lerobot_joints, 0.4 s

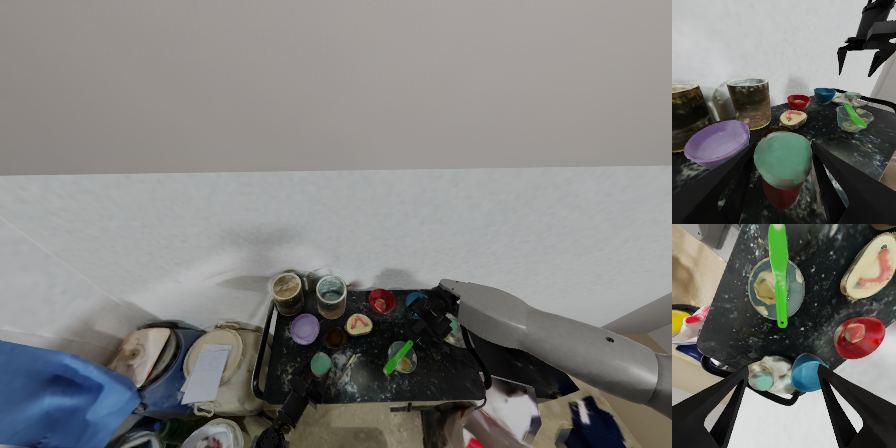R joints -39 -57 71 105 30 -11 72, 454 -236 164, 1 1 -100, 80 60 1, 84. L joints -34 8 -6 -97 2 -25 25, 355 109 112, 84 -54 -6, -54 -84 0, 65. Torso joints -88. Base. Camera 157 59 897, 74 0 -67, 0 -100 0
{"right_j1.pos": -38.9, "right_j2.pos": -56.8, "right_j3.pos": 71.3, "right_j4.pos": 104.8, "right_j5.pos": 29.7, "right_j6.pos": -11.2, "right_j7.pos": 71.8, "right_grip.pos": 93, "left_j1.pos": -34.0, "left_j2.pos": 7.8, "left_j3.pos": -5.5, "left_j4.pos": -96.6, "left_j5.pos": 2.3, "left_j6.pos": -24.9, "left_j7.pos": 25.0, "left_grip.pos": 73, "t1.pos": -87.7, "forward.pos": 0.0, "left.pos": 0.0, "turn_left.pos": 0.0}

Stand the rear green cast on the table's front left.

{"right_j1.pos": -35.6, "right_j2.pos": -59.4, "right_j3.pos": 65.9, "right_j4.pos": 101.8, "right_j5.pos": 26.0, "right_j6.pos": -15.4, "right_j7.pos": 70.4, "right_grip.pos": 94, "left_j1.pos": -36.0, "left_j2.pos": 2.8, "left_j3.pos": -4.3, "left_j4.pos": -96.2, "left_j5.pos": -1.7, "left_j6.pos": -26.7, "left_j7.pos": 16.3, "left_grip.pos": 28, "t1.pos": -87.7, "forward.pos": -0.1, "left.pos": 0.0, "turn_left.pos": 0.0}
